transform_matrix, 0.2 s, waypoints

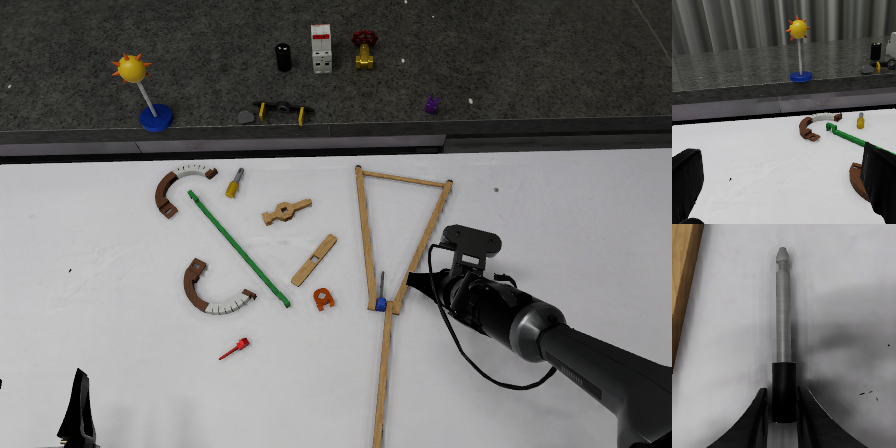R 347 -225 15, 43 -16 -89, -33 -94 1, 12. L 188 300 189, 100 2 -8, 1 -100 -10, 85. Camera 91 -23 710, 48 -2 -88, -5 -100 0
right matrix: 0.839 -0.328 0.434 0.347 -0.288 -0.945 -0.156 -0.225 0.461 0.006 -0.887 0.015; gripper: 0.012
left matrix: 0.078 0.013 0.997 0.188 -0.096 -0.995 0.020 0.300 0.992 -0.098 -0.076 0.189; gripper: 0.085

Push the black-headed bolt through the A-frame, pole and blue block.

right matrix: 0.844 -0.313 0.435 0.343 -0.274 -0.950 -0.151 -0.228 0.460 0.008 -0.888 0.039; gripper: 0.000
left matrix: 0.151 -0.036 0.988 0.193 -0.142 -0.990 -0.015 0.292 0.978 -0.138 -0.155 0.195; gripper: 0.042
